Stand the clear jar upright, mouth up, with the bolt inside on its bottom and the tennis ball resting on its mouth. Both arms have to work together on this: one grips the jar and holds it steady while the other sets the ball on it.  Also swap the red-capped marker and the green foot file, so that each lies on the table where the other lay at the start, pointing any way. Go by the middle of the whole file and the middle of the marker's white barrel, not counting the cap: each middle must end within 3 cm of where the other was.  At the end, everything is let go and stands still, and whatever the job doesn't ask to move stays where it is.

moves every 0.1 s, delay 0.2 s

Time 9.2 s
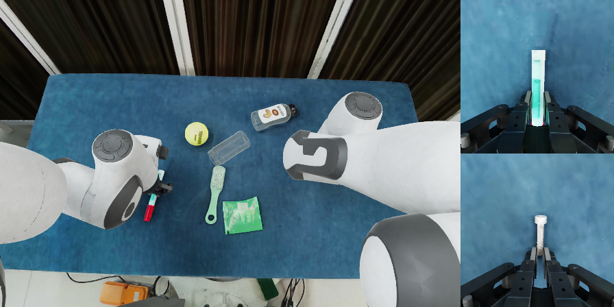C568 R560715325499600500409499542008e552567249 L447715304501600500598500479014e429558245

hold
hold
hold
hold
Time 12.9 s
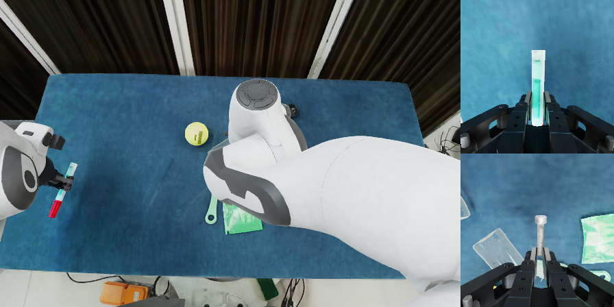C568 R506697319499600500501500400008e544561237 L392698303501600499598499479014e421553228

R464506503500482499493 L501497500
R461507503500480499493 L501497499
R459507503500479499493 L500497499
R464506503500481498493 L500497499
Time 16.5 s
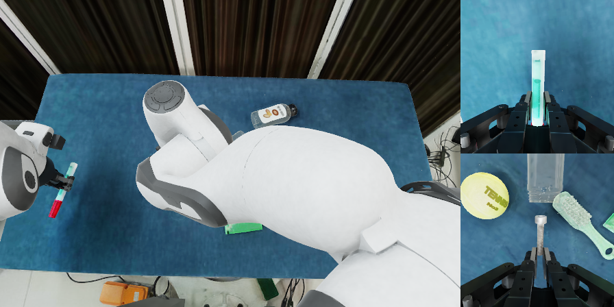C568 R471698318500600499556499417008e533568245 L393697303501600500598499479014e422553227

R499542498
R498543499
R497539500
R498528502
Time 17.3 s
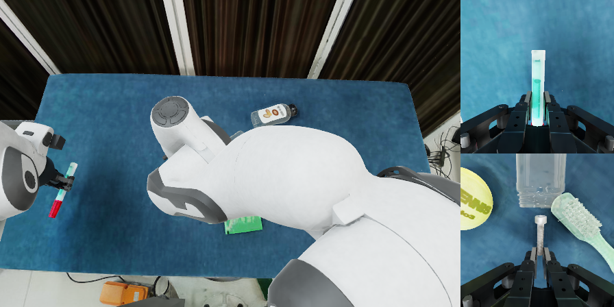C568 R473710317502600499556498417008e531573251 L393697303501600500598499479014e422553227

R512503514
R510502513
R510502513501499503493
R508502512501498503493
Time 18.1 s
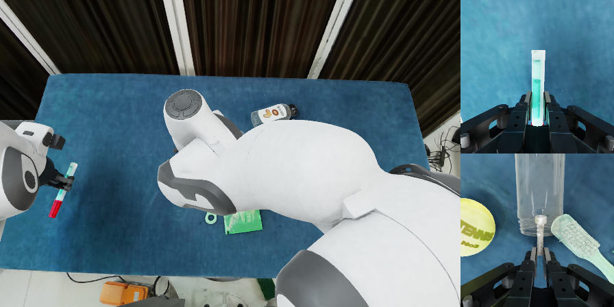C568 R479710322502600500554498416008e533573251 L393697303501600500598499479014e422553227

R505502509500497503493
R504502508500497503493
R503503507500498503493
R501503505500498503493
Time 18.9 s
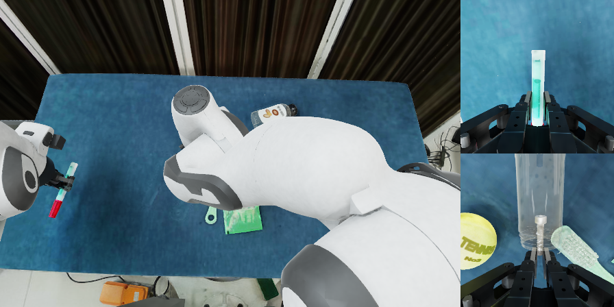C568 R482710324502600500554499416008e534573252 L393697303501600500598499479014e422553227

R498503503500498503493
R498504502
R497504500
R496504498
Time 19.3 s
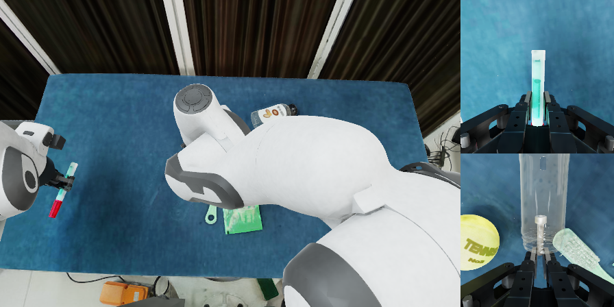C568 R483710325501600501556500417008e535573252 L393697303501600500598499479014e422553227

R496503498
R497502498
hold
hold
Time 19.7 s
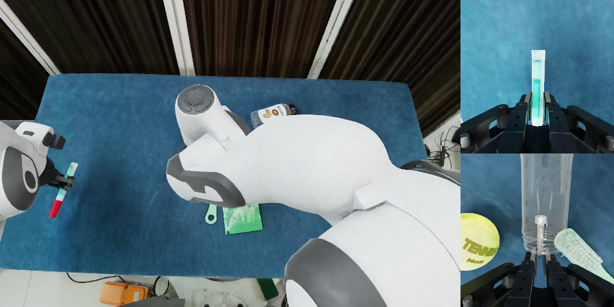C568 R482711325500600500556500417008e535573253 L393697303501600500598499479014e422553227

hold
hold
hold
hold
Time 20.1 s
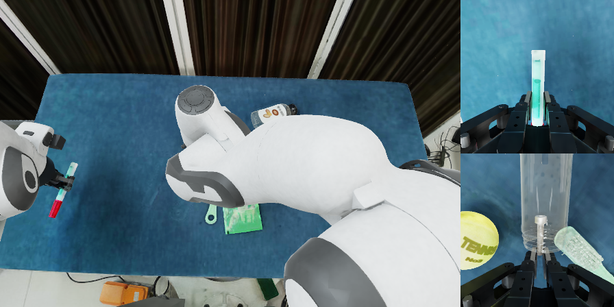C568 R482711325500600500556500417008e535574253 L393697303501600500598499479014e422553227

R501499501500500499515
R501499500500500499515
R501499500500500499515
R501500500500500499506
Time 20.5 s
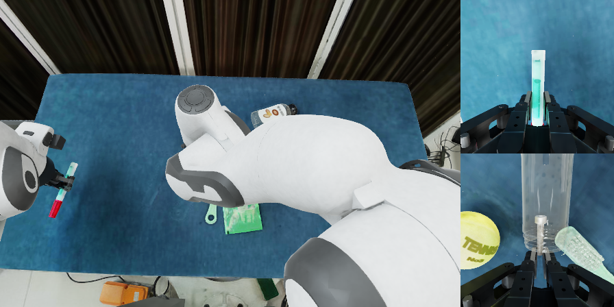C568 R481711325499600500556500417012e535574253 L393697303501600500598499479014e422553227

hold
hold
hold
hold
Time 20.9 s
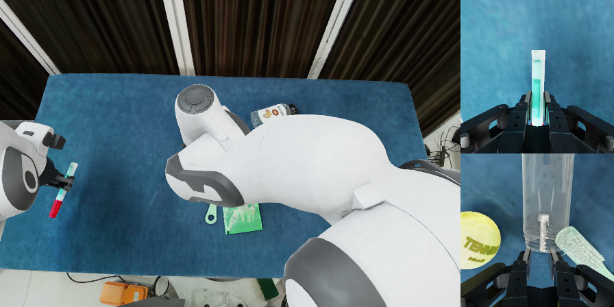C568 R482711325500600500556500417022e535574253 L393697303501600500598499479014e422553227

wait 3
R498488498
R495477496
R498467491500495500500
R501458484500489500500
R505463477500483501500
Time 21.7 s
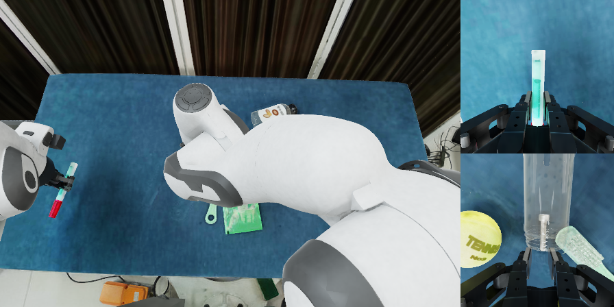C568 R481710325500600500557500418022e535573252 L393697303501600500598499479014e422553227

R510472470500479501500
R515484465500477501500
R518492462499476501500
R518495463500476501500
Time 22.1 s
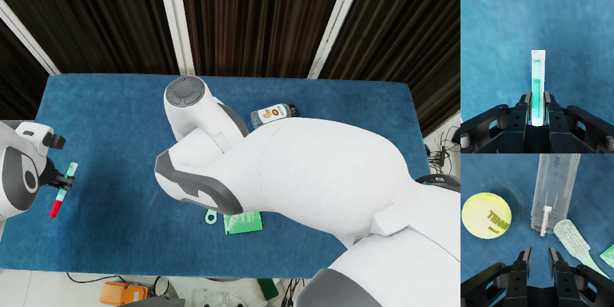C568 R479701323501600500570500429022e536568247 L393697303501600500598499479014e422553227

R516495465500476501500
R515495466501476502500
R514494468501477502500
R513494474502483502500
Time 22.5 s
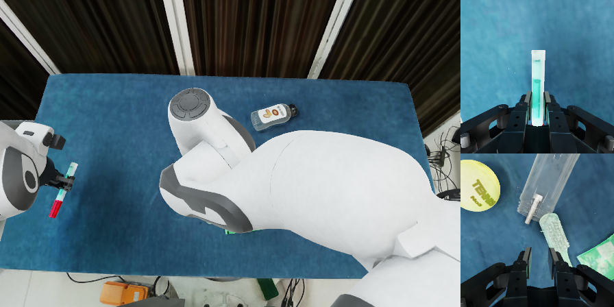C568 R483700314502600498586498449022e539565243 L393697303501600500598499479014e422553227

R512494477502485502500
R511494479502487502500
R510495481502488502500
R510495481502490502500
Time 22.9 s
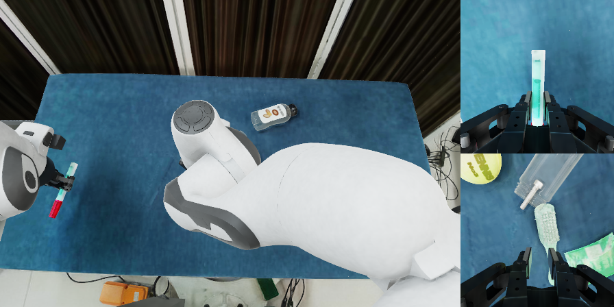C568 R484700308502600498594498466022e540562239 L393697303501600500598499479014e422553227

R510495484502492502500
R510495484502492502500
R510495484502492502500
R509495485502492502500
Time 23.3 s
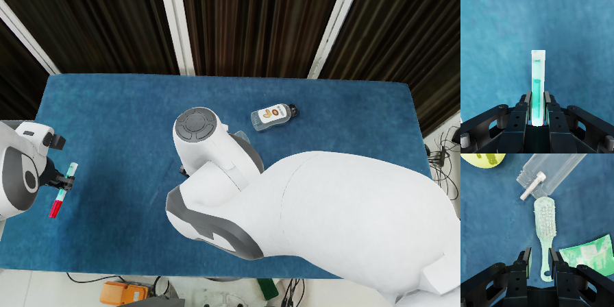C568 R485700305501600499597498477022e541561237 L393697303501600500598499479014e422553227

R509496487502495501500
R508496490502497501500
R507496492
R507496493
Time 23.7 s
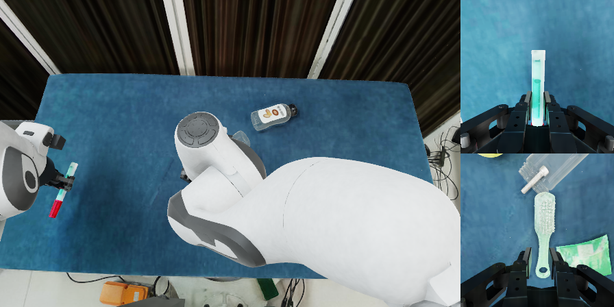C568 R486699303501600499599499484022e541560236 L393697303501600500598499479014e422553227

R507496493
R507496493
R506497494
R503498497
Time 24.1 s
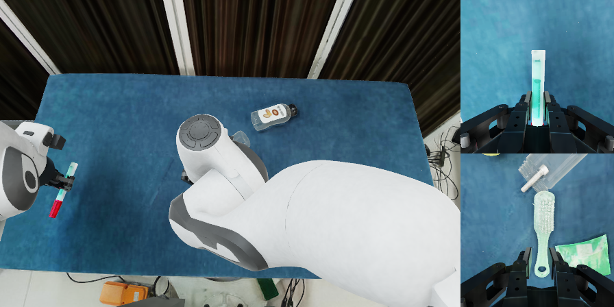C568 R486699302501600500599499485022e541560235 L393697303501600500598499479014e422553227

hold
R498500501
R497501501
R498502502
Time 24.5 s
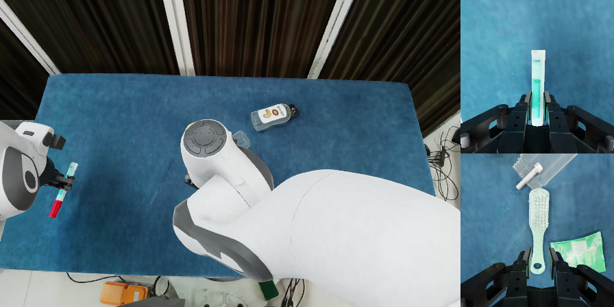C568 R488698301501600501599500485022e542558232 L393697303501600500598499479014e422553227

R498502502
R498502502
R498502502
R498502502
R498502502
R498502502
R498507503499500501509
R498513505499500501509
R498522506499500500509
R499529507
R499526507
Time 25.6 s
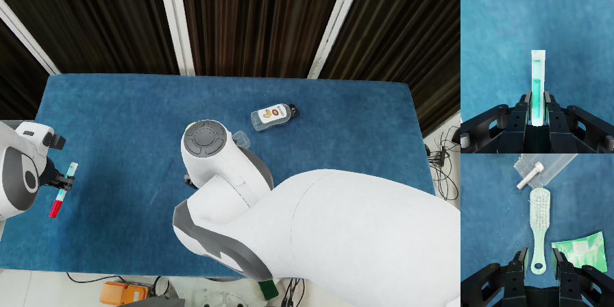C568 R488699301500600501599500484031e542559233 L393697303501600500598499479014e422553227

R497526506
R496524505
R496522505
R496517504
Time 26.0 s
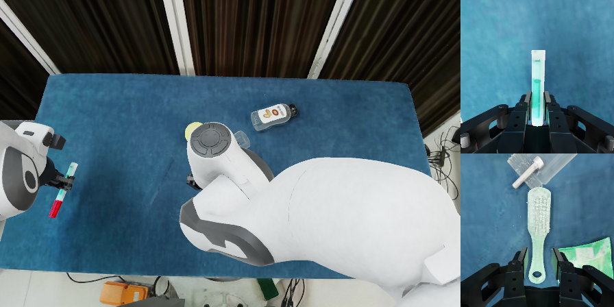C568 R488706302499600499599501485031e542562239 L393697303501600500598499479014e422553227

R497515504
R497513505
R498513505
R498511505
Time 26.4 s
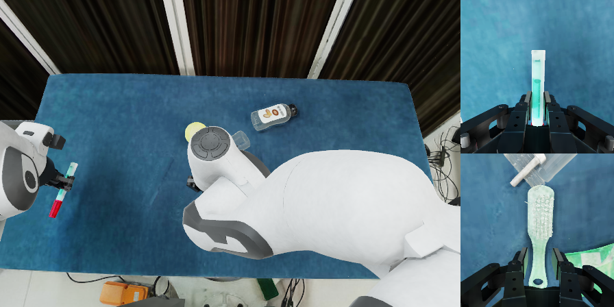C568 R488710302499600498599501485031e541564243 L393697303501600500598499479014e422553228

R498511504
R498511504
R498510504
R498509504
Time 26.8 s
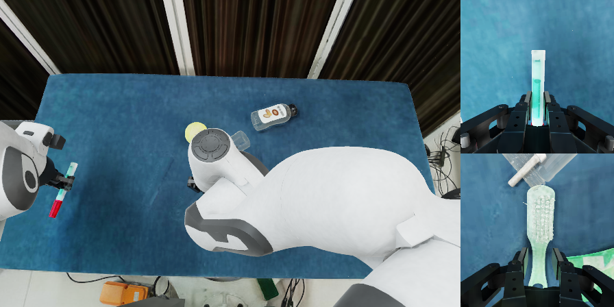C568 R488713302499600498599501485031e541565244 L393697303501600500598499479014e422553228

R497507504
R497505504
R498504504
R498503504
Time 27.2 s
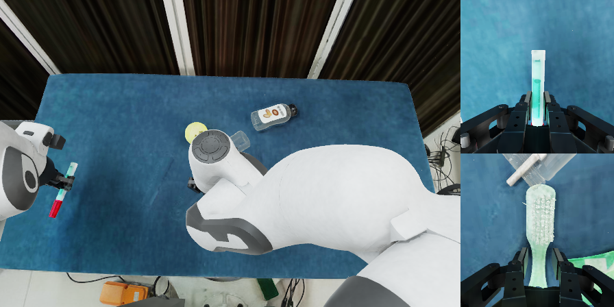C568 R488714302499600498599501485031e540566246 L393697303501600500598499479014e422553228

R498503504
R498503503
R498503502
R499502501
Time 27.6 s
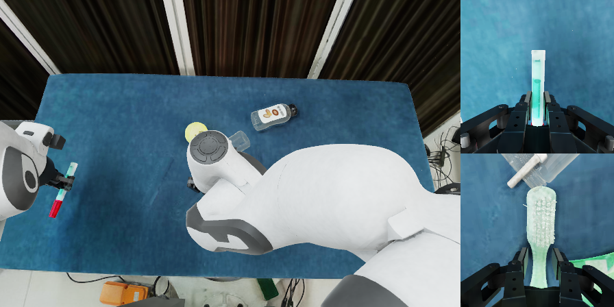C568 R488714302500600499599500485031e540567246 L393697303501600500598499479014e422553228

hold
hold
hold
hold
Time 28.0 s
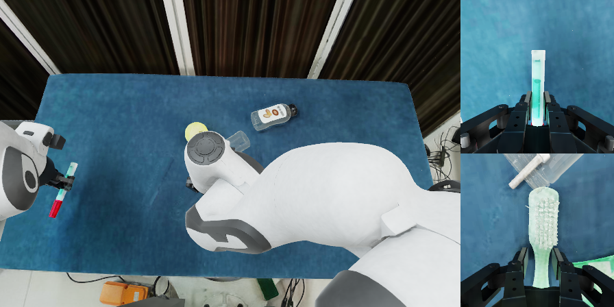C568 R487715303500600500599500485031e539567247 L393697303501600500598499479014e422553228

hold
R501499500500500500469
R501499500500500500469
R501499500500500500469
R501499499500500500476
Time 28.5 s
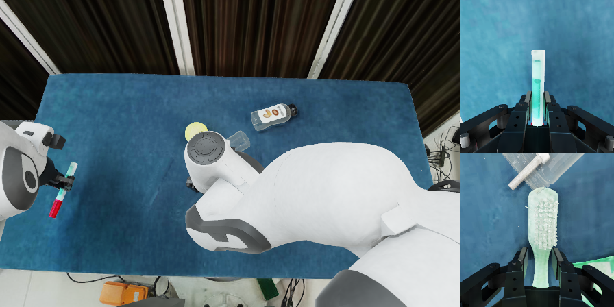C568 R487715303500600500599500484027e539567247 L393697303501600500598499479014e422553228

R501499499500500500476
R501499499500500500476
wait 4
R499497491
R498494484
R493485481
R489475481
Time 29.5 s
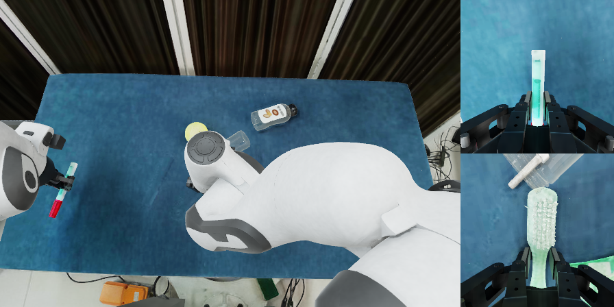C568 R487715303500600500599500485024e539567246 L393697303501600500598499479014e422553228

R478472486
R470471491
R463474495
R470481497
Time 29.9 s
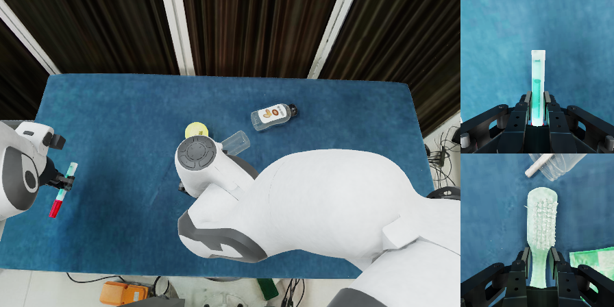C568 R482711300499600501599501486024e539566244 L393697303501600500598499479014e422553228

R464487500
R461492503
R454495505497502500490
R459500504497502500490
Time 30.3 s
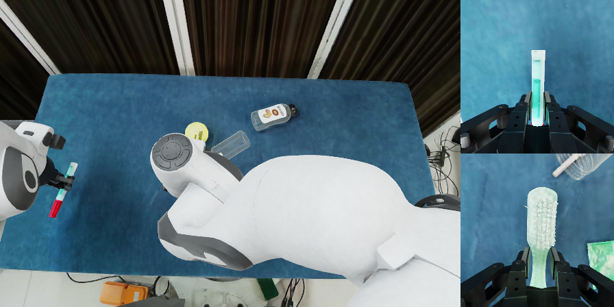C568 R473706300500600503599500486024e536565242 L393697303501600500598499479014e422553228

R455504505497501500490
R454506506496501500490
R453507507497501500490
R458506508497501499490
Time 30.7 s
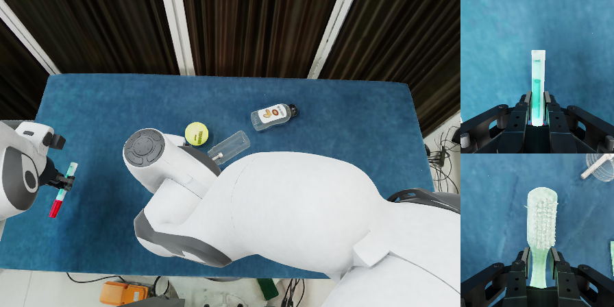C568 R461704301500600503599501485024e532567244 L393697303501600500598499479014e422553228

R467513507
R477518506
R484521505
R488521504
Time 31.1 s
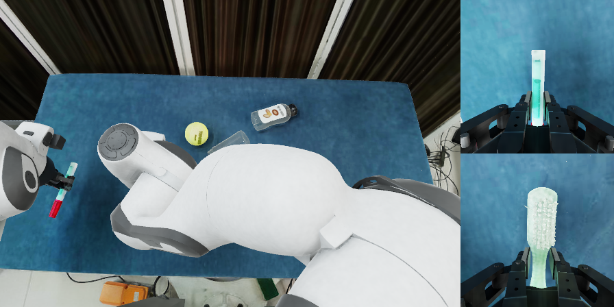C568 R450705303499600501599501485024e528572248 L393697303501600500598499479014e422553228

R490516503
R491513503
R493511503
R494511502
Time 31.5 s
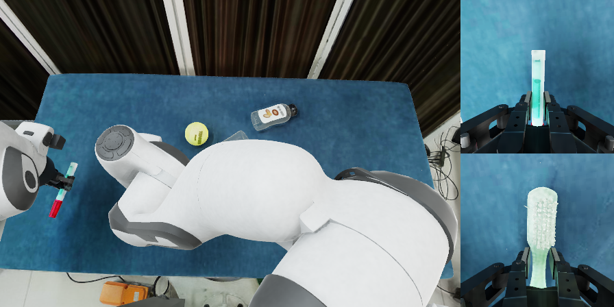C568 R448710303500600500599500484024e525575251 L393697303501600500598499479014e422553228

R494512502
R494511502
R493511502
R493508503
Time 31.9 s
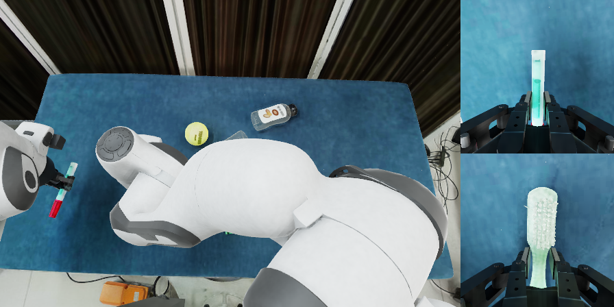C568 R448712303501600500599499484024e524577252 L393697303501600500598499479014e422553228

R492506503
R492504503
R493503502
R493503502
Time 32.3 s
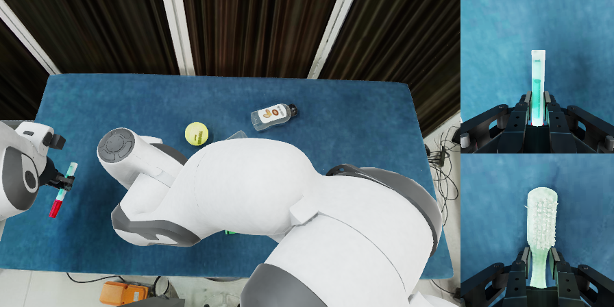C568 R448714303501600499599499484024e524578253 L393697303501600500598499479014e422553228

R493504502
R494503502
R495503501
R498502501
hold
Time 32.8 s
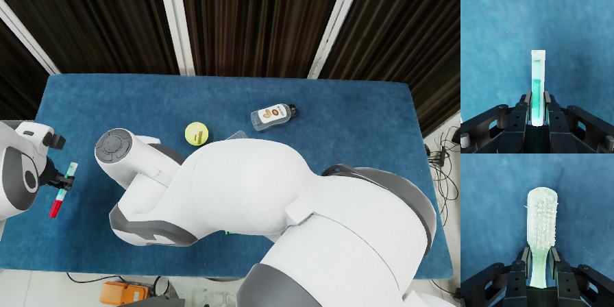C568 R447714303501600500599499484024e523579253 L393697303501600500598499479014e422553228

hold
hold
hold
hold
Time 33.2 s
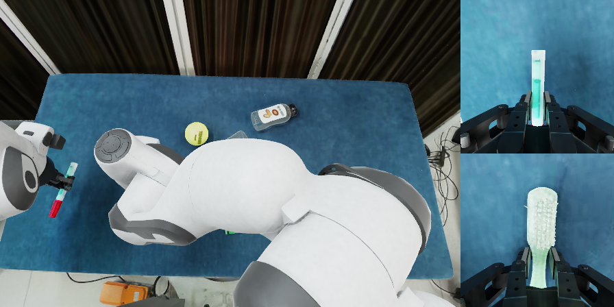C568 R446715304500600500599500484024e522579253 L393697303501600500598499479014e422553228

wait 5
R501499499500500500540
R501499499500500500540
R501499499500500500540
R501499499500500500540
R501499499500500500533
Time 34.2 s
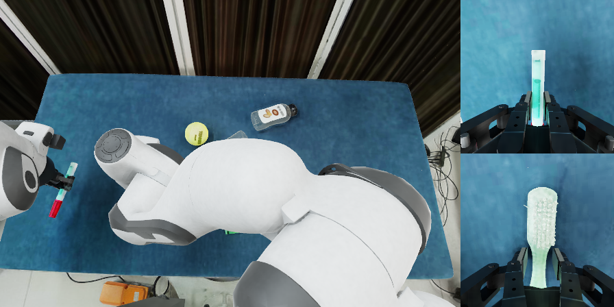C568 R446715304500600500599500484039e522579253 L393697303501600500598499479014e422553228

R501499499500500500521
R501499499500500500508
hold
hold
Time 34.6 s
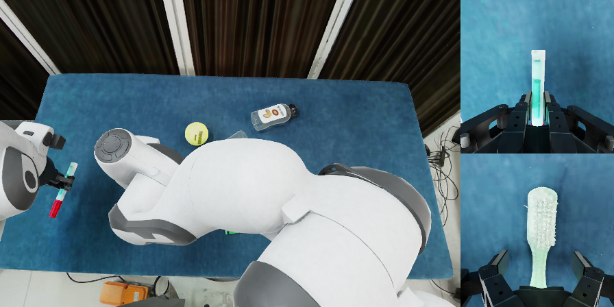C568 R446715304500600500599500484077e522579253 L393697303501600500598499479014e422553228

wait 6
R502486500
R503473500501501500500
R515464507505507499500
R529460513508513498500
R541468517511518496500
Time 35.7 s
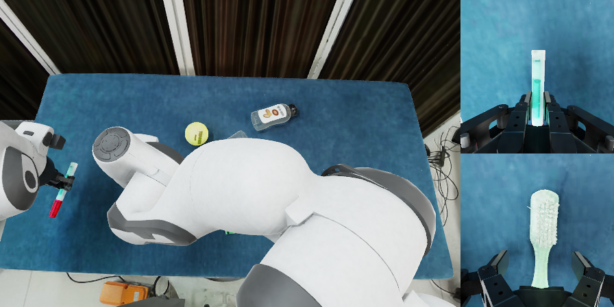C568 R446712305499600502599501484078e523578252 L393697303501600500598499479014e422553228

R548479520513520494500
R548489521514520493500
R544496520514520494500
R540498520514520494500
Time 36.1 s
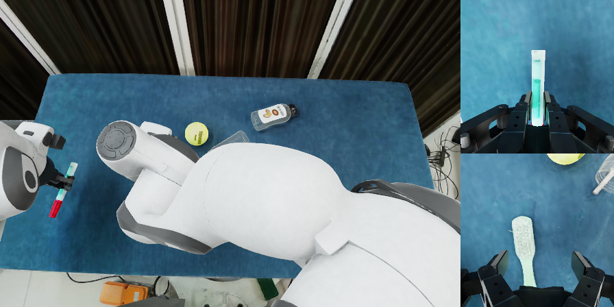C568 R456702311504599513594500467078e527570245 L393697303501600500598499479014e422553228

R538497521513520493500
R538495522513521492500
R539494523513521491500
R541493523512521490500
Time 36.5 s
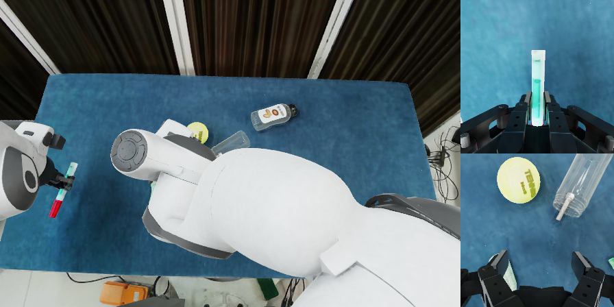C568 R469701318515596525585500448078e527568242 L393697303501600500598499479014e422553228

R538492522511520489500
R528493518508515491500
R522493517507512492500
R517493517506511492500
